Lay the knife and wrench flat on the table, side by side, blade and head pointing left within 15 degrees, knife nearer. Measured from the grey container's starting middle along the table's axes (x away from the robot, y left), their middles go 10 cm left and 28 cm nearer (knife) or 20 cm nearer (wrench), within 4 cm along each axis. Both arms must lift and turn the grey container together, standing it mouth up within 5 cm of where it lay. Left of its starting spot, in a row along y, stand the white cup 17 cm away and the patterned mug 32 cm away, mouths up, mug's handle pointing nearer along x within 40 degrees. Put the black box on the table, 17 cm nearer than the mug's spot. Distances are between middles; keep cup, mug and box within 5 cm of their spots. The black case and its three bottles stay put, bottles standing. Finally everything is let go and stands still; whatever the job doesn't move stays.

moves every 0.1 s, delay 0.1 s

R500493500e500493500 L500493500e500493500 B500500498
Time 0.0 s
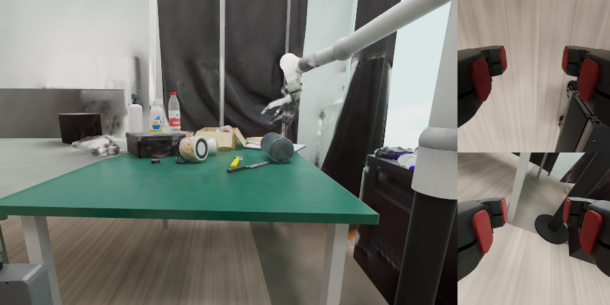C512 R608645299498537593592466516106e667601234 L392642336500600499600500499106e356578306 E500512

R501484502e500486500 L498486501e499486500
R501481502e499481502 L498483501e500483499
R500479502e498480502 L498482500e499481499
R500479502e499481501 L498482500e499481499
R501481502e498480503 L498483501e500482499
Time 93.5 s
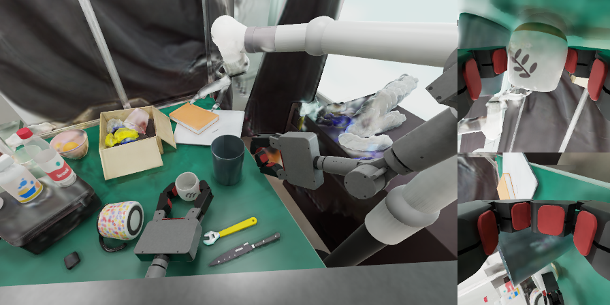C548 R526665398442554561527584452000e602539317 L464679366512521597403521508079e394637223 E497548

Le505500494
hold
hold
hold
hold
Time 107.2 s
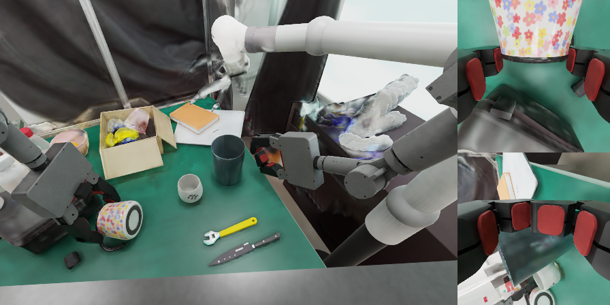C548 R526665398442554561527584452000e602539317 L396677332514599497489499401106e341579280 E497548

hold
hold
L500501500500500500460
L500501500500500500460
L500500500500500500460
L500500500500500500460
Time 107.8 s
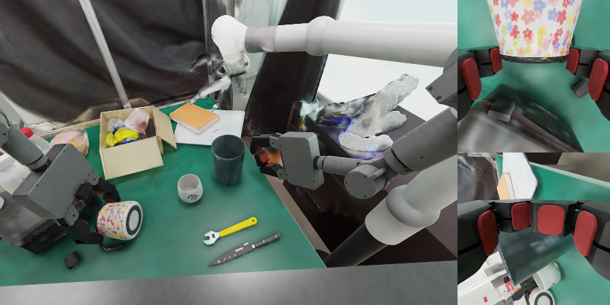C548 R526665398442554561527584452000e602539317 L396677332514599497489499401103e341579280 E497548

L500500500500500500460
L500500500500500500460
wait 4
L502495502
L504490504
L514480517503502499490
L523472528505503498490
L528470536508505496490
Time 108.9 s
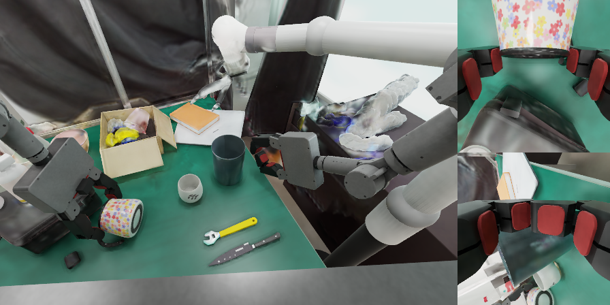C548 R526665398442554561527584452000e602539317 L399672336514599499487501401103e343578283 E497548

L529471539511507495490
L530473540514508495490
L530473541516509494490
L530474541517509493490
L530476542518509493490
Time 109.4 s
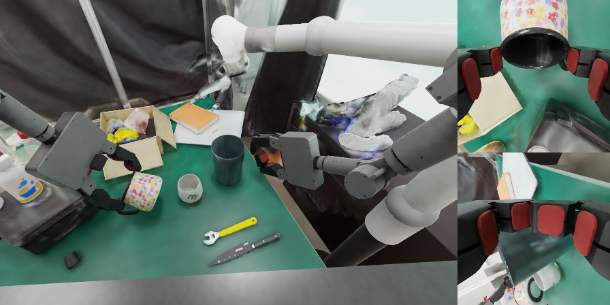C548 R526665398442554561527584452000e602539317 L415657356525595518475525406101e346577286 E497548

L530477542519509493490
L530476542520509493490
L531477542522508494490
L531478542523507494490
L531477541523506494490
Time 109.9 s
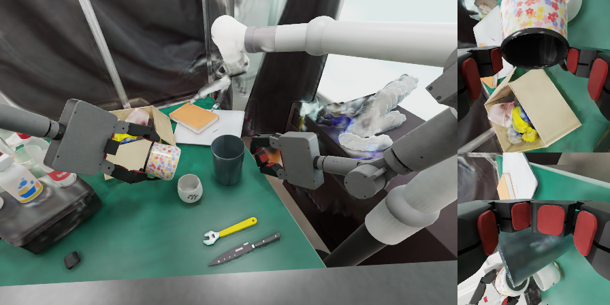C548 R526665398442554561527584452000e602539317 L431645378541579546466560427102e344585279 E497548

L530478541524506494490
L529480538525505495490
L527482535524503495490
L524484529522501497490
L520487525520500498490
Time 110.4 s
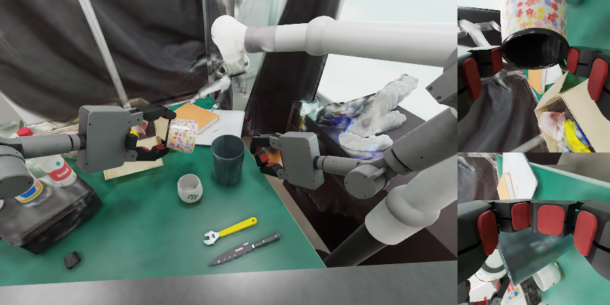C548 R526665398442554561527584452000e602539317 L446635398552549570468587463101e348604269 E497548

L517490519517499500490e526535482
L514490516516497501490e530534482
L512492511515496501490
L509495507514496502490
L506498503512495505490
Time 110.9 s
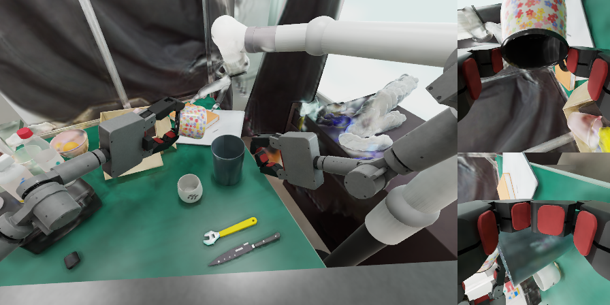C548 R526665398442554561527584452000e602539317 L453630407548526584467594489101e365622258 E497548

L504499500510493507490
L500501495508492508490
L497503491507492509490
L494506486506492511490
L492507483505491513490
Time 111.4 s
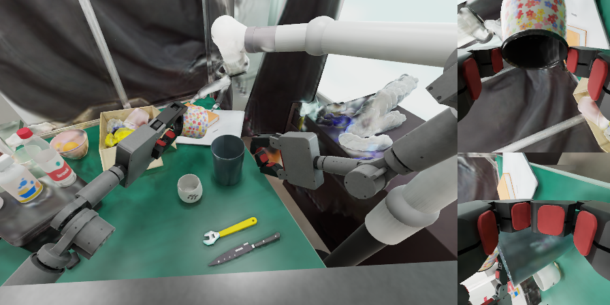C548 R526665398442554561527584452000e602539317 L453631405533518593453589499101e388634243 E497548

L489509479502491515490
L487511476500491516490e522502474
L483513472499491517490e513501475
L482514469499491518490
L479516464497492520490
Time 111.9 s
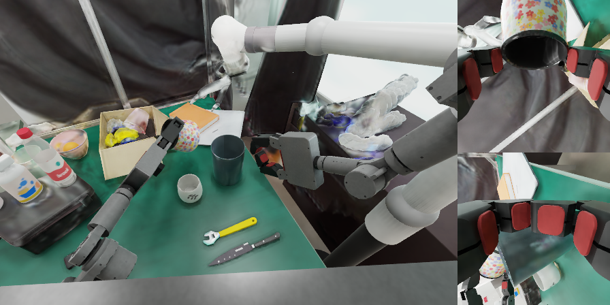C548 R526665398442554561527584452000e602539317 L446637393512523597430571492101e403637228 E497548

L477519461495492521490e503499480
L474521459494492521490e498499484
L473520457494493522490
L472522455492494522490
L472523455492494521490
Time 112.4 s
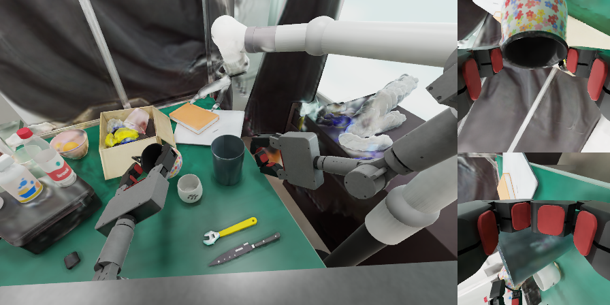C548 R526665398442554561527584452000e602539317 L433648372488533594410537476101e407635216 E497548

L472523456491494520490e503496480
L473524456491495520490e502495482
L475522460492497517490
L477521464493497514490
L482521471496498508490
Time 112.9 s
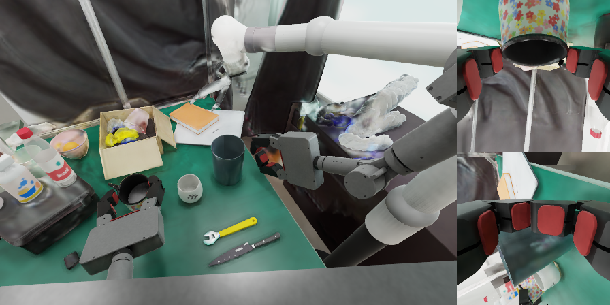C548 R526665398442554561527584452000e602539317 L419660349468540586406501465101e408633205 E497548

L485519477498499504490
L491513487e495494483
L496508495e501495487
L499505497
L500502499
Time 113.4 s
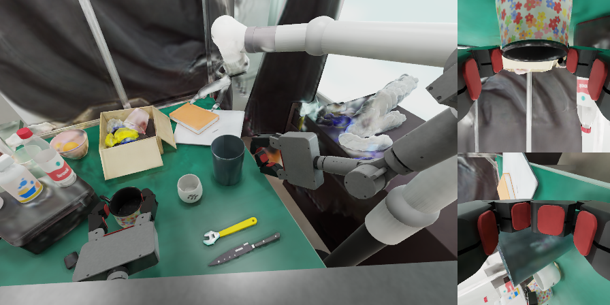C548 R526665398442554561527584452000e602539317 L414665342465539585407494464100e406630199 E497548

L500502499
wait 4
L500501499500500500514
L500501499500500500513
L500502500500500499513
hold
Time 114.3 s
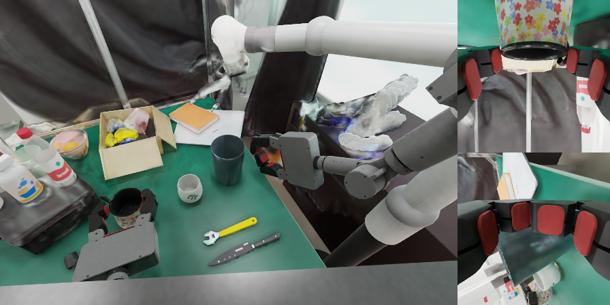C548 R526665398442554561527584452000e602539317 L414665342465539585407495464105e406630198 E497548

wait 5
L500500500
L501499500
L500496499
L500493499e508497493
L500492500e509496493
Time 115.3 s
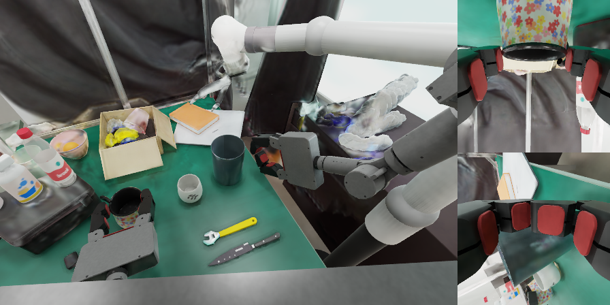C548 R526665398442554561527584452000e602539317 L414665342465540585407495464106e406630198 E497548

L500491501
L500494501
L500498500
hold
hold
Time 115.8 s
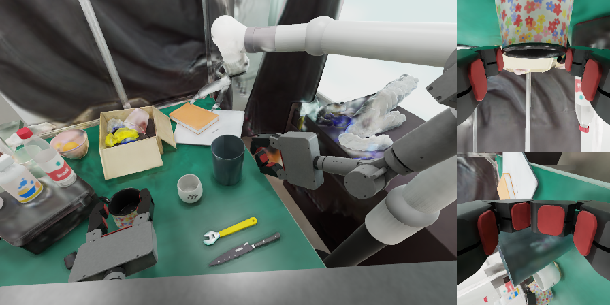C548 R526665398442554561527584452000e602539317 L414664341465540585407495464106e408629196 E497548

L500501501
L500502501
L500503500
L500502500
L500502500
L500503500
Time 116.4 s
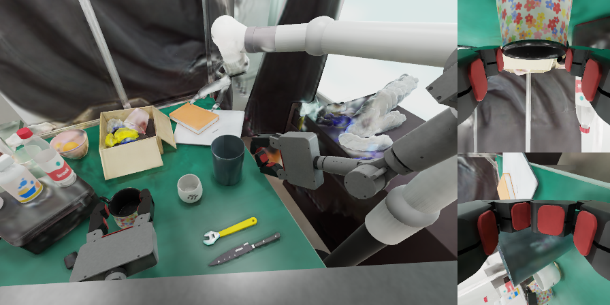C548 R526665398442554561527584452000e602539317 L414664341465540585407495464106e408629196 E497548

L500503500e503498496
L500503500e503498496
hold
L500500500501500497500
L500499500502500495500
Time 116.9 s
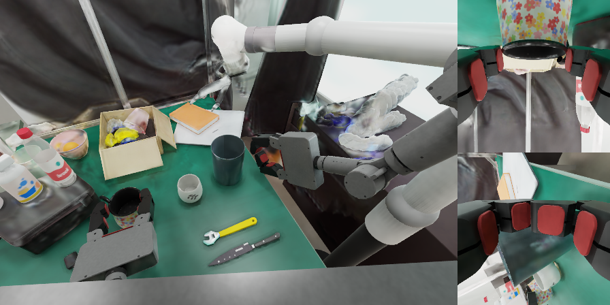C548 R526665398442554561527584452000e602539317 L414664342465539585407496464106e408629195 E497548

L501498500503500493500
L501498501503500493500
L500498500502500493500
L500497500502500493500
L500499500502500496500
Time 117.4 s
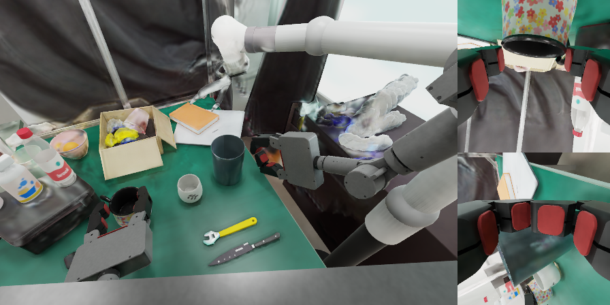C548 R526665398442554561527584452000e602539317 L414663342470539587407508464106e404628193 E497548

Le502497495
Le504497495
hold
hold
hold
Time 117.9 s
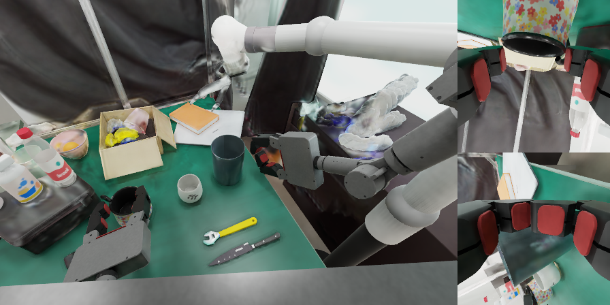C548 R526665398442554561527584452000e602539317 L414663342471539587407510464106e404627192 E497548

L501493498
L501485497
L492481493505495503500
L483479489510490507500
L474483483513486509500
L469487479515484510500
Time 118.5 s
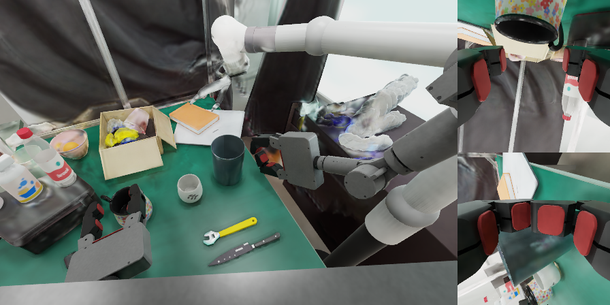C548 R526665398442554561527584452000e602539317 L410655338460529587410509456106e407627191 E497548

L461494469513484509500
L455498462511484508500
L454509458504487504500
L458517457497491500500e479497490
L461528457489497498500e465490477
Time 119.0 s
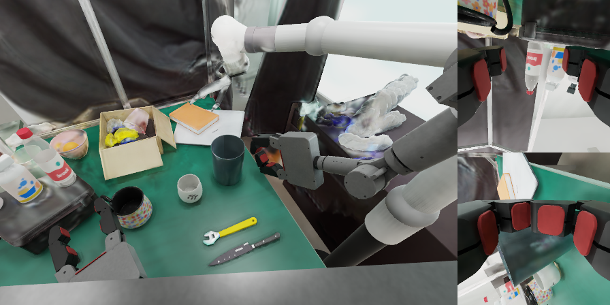C548 R526665398442554561527584452000e602539317 L389656320436510577424507436106e408627192 E497548

L464537459484501496500
L474541468483503495500
L479541477484504494500
L488532489490503496500
L494521497496501499500
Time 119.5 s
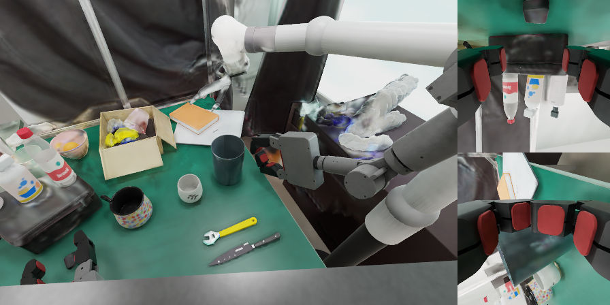C548 R526665398442554561527584452000e602539317 L373674303439533572423497437106e391619180 E497548

L498510500
L499502501
hold
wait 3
L501503500
L501506501
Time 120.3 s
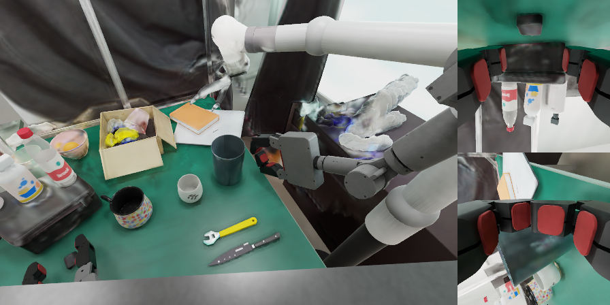C548 R526665398442554561527584452000e602539317 L372678303440535572422496437106e390619180 E497548

L502510502500501500500
L502514502
L502513502
L501511502500501500500
L501508502
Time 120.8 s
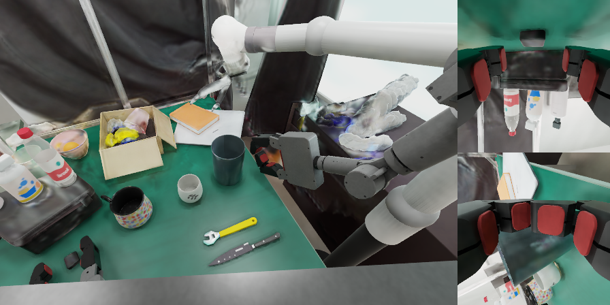C548 R526665398442554561527584452000e602539317 L373683304441535573421496438106e390620182 E497548

L501505501
L501502501
L500501500
hold
hold
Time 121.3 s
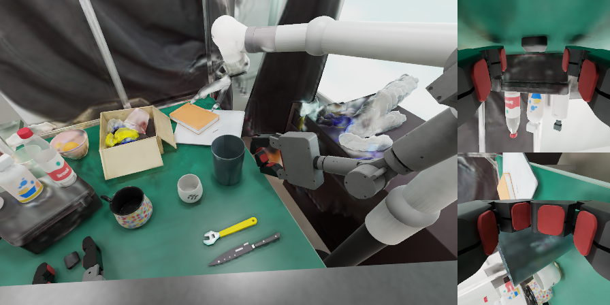C548 R526665398442554561527584452000e602539317 L374685304441535573421496439106e390621183 E497548

L500501500
L500502500
L500503500
L500503500
L500500500
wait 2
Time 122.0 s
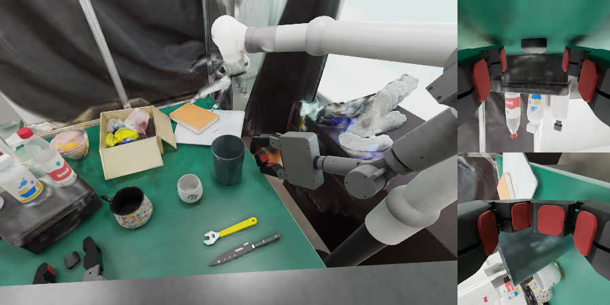C548 R526665398442554561527584452000e602539317 L374686304441535573421495439106e389621183 E497548

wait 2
L498501503
L495501506
L495501506
L496501505
L498501503
hold
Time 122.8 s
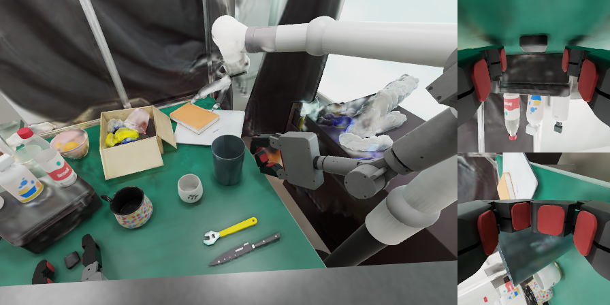C548 R526665398442554561527584452000e602539317 L372686307441535573421495439106e389622184 E497548

hold
hold
L500500500500500500460
L500500500500500500460
L500500500500500500460
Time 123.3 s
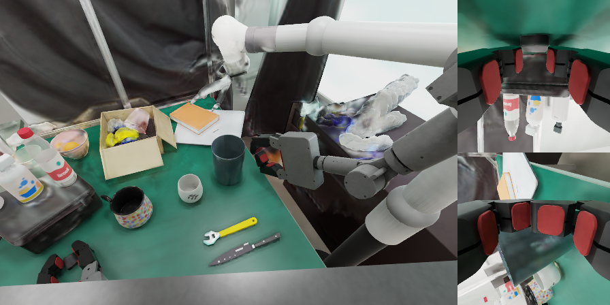C548 R526665398442554561527584452000e602539317 L372686307441535573421495439059e389622184 E497548

L500500500500500500460
L500500500500500500465
L500500500500500500489
hold
hold
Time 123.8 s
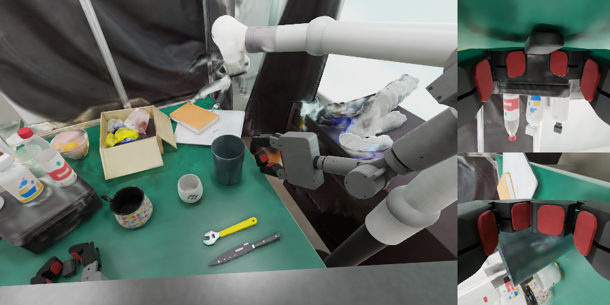C548 R526665398442554561527584452000e602539317 L372686307441535573421495439003e388621184 E497548

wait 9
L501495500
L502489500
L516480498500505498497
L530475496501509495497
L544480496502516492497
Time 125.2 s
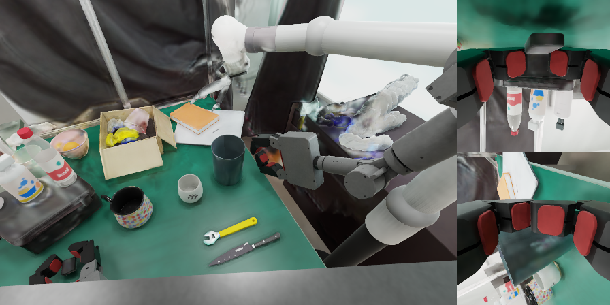C548 R526665398442554561527584452000e602539317 L376680307445536575419498442003e385619182 E497548

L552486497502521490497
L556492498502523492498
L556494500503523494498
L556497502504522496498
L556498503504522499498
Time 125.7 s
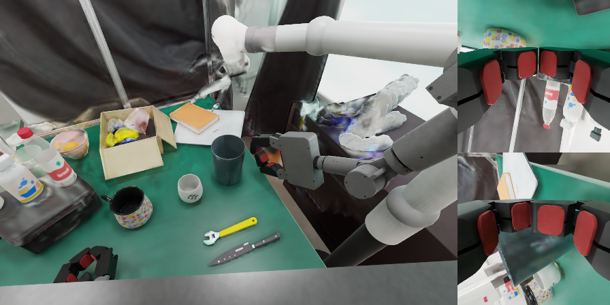C548 R526665398442554561527584452000e602539317 L403674306482537591404512476002e364610181 E497548

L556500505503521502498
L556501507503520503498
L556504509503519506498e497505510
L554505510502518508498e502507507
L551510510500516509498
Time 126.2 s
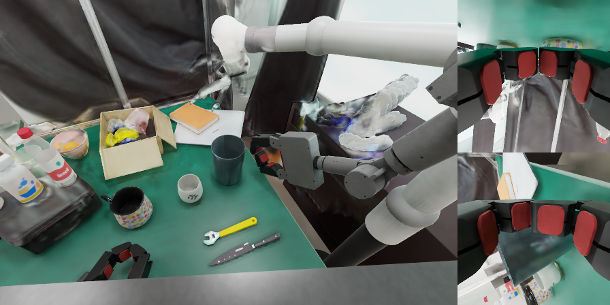C548 R526665398442554561527584452000e602539317 L433675309515533593401507513002e356611190 E497548

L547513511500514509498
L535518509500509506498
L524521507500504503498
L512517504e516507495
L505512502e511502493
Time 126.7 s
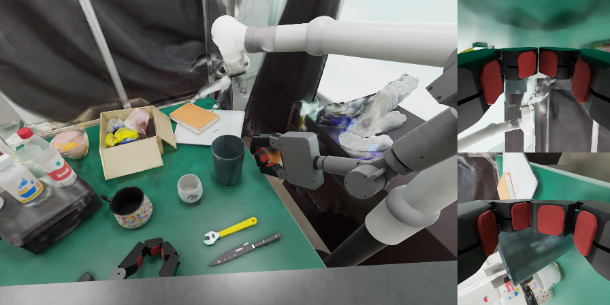C548 R526665398442554561527584452000e602539317 L452683314527535590405496531002e361617193 E497548

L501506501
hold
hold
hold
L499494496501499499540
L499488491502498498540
